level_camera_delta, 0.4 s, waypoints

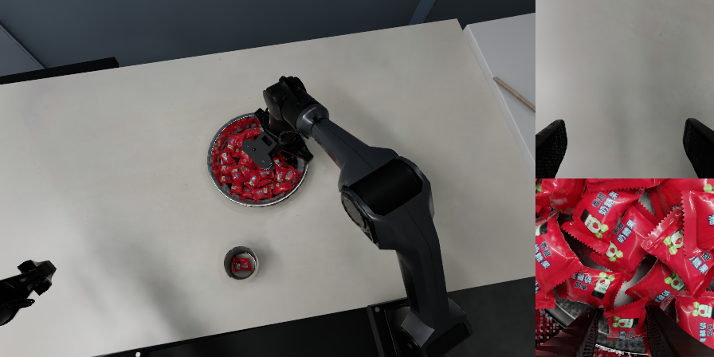R 27 742 318, 1 100 -1, -70 2 72, 34. L -418 600 11, -12 91 40, 81 -14 56, 84. Camera 760, -1 95 31, 100 1 0

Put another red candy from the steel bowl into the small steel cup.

R500500500500500500495 L500500500500500500501
